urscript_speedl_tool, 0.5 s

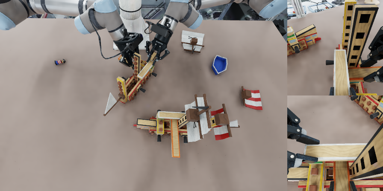R -17 584 449, 39 89 -24, -54 1 -84, 31. L 68 562 461, -37 72 -59, -84 1 54, 31. Camera 704, 4 91 42, 100 -5 0

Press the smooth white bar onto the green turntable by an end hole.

speedl(in_tool([0.000, 0.000, 0.000, 0.00, 0.00, 0.00]), a=5) # right
rq_move(254) # right
speedl(in_tool([-0.006, 0.000, 0.006, 0.00, 0.00, 0.00]), a=5) # left
rq_move(255) # left
